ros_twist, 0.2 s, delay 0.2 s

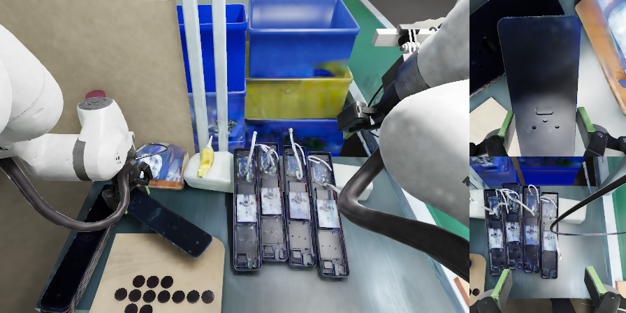R 351 -239 413, 50 -1 -86, 0 -100 1, 86. L 467 293 59, 0 0 -100, 81 -59 0, 72. Camera -51 4 757, 71 0 -71, 0 -100 0

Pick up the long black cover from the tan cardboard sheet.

right_twist: {linear: {x: 0.000, y: 0.000, z: 0.000}, angular: {x: 0.00, y: 0.00, z: 0.00}}
right_gripper: {position: 0.086}
left_twist: {linear: {x: 0.001, y: -0.004, z: -0.026}, angular: {x: 0.10, y: -0.03, z: 0.64}}
left_gripper: {position: 0.056}
